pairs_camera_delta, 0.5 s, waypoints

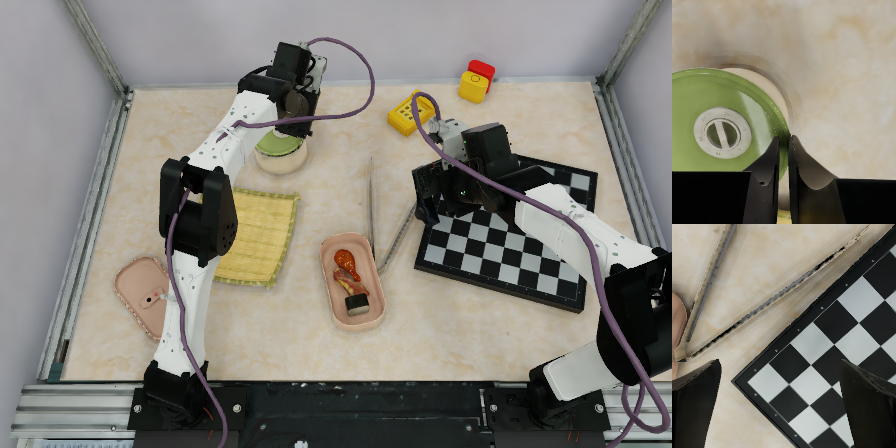R 192 -41 968, -36 -11 93, 88 -37 30, 86. L -70 -194 1097, 20 -7 98, 94 29 -18, 7. Camera 960, -4 -48 -88

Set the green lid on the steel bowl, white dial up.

R: position x=+0 y=+0 z=+0 rotation rx=+0.1 ry=+0.0 rz=-0.1 | L: position x=-4 y=+24 z=+3 rotation rx=-6.3 ry=-1.1 rz=+0.4 grip=-7
